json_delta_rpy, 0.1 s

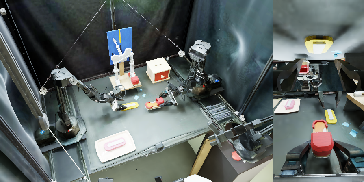R -29 -145 53, 12 93 -36, 99 -13 0, 50. L 60 78 42, -5 -81 -58, 100 -7 1, 62. Camera -826 349 1153, 63 -26 -73, -38 -92 0

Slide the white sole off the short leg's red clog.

{"right": {"position": {"x": -0.3, "y": 1.1, "z": -1.2}, "rotation": {"roll": -0.1, "pitch": 0.1, "yaw": 2.3}, "grip": 0.49}, "left": {"position": {"x": -9.1, "y": -11.9, "z": 3.0}, "rotation": {"roll": -0.8, "pitch": -0.5, "yaw": 1.4}, "grip": 1.00}}
